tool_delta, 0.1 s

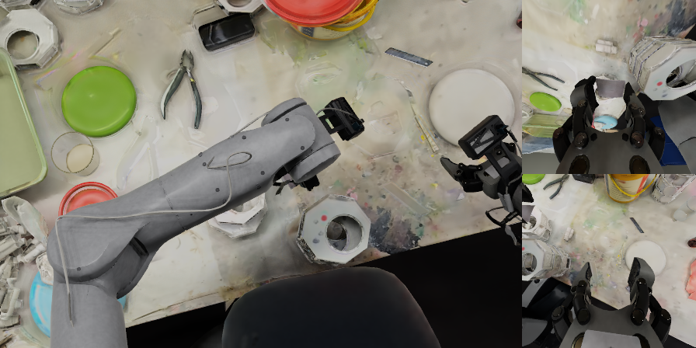R 338 1079 233, -48 64 60, 78 1 62, 69. L 64 1121 207, 4 100 3, 55 0 -84, 46. Camera 1286, 0 99 17, 100 0 0

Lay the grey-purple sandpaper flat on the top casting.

R500500500500500500501 L497555480501500500490
